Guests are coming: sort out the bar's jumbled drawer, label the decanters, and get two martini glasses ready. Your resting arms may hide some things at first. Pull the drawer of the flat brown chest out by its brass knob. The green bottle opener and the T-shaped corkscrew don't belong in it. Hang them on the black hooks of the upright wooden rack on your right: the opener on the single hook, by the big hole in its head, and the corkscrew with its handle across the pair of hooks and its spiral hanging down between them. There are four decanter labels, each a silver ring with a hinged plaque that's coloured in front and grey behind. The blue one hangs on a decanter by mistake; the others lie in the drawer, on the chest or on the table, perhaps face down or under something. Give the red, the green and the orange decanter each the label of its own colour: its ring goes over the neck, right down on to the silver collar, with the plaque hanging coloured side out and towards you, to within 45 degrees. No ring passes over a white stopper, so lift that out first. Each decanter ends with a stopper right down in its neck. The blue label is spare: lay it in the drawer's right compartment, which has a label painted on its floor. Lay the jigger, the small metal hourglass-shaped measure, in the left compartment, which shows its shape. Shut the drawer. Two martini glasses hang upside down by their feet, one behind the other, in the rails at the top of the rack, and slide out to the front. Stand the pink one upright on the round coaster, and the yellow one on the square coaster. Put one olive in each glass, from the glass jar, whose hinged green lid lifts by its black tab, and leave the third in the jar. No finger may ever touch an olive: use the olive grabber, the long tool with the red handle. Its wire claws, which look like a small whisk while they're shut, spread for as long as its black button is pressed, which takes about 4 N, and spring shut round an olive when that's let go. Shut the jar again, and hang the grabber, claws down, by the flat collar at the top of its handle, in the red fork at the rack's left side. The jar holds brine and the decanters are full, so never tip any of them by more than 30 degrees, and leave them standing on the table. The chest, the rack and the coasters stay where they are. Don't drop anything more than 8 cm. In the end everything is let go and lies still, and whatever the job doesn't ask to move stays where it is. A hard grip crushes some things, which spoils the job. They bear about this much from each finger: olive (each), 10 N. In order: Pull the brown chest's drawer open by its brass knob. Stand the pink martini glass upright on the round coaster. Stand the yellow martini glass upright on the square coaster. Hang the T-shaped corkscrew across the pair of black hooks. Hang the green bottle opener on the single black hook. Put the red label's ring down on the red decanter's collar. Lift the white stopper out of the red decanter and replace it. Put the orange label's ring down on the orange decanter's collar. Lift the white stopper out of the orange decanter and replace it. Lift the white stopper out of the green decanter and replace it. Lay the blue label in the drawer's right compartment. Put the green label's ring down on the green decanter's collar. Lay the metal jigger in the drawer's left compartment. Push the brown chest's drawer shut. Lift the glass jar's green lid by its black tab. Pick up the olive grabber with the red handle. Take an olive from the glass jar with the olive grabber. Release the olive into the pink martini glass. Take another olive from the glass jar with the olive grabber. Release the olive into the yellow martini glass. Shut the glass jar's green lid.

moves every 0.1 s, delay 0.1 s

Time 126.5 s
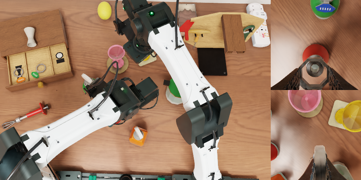C571 R502672344486598514574501567011 L479685303470591527569501573036

hold
hold
L501504499
L501506499
L501506498
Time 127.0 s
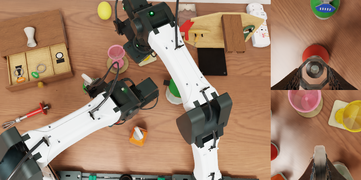C571 R502672344486598514574501567011 L479686303470591527569501573036

L501506498
L501507499
L501509499
L500507499
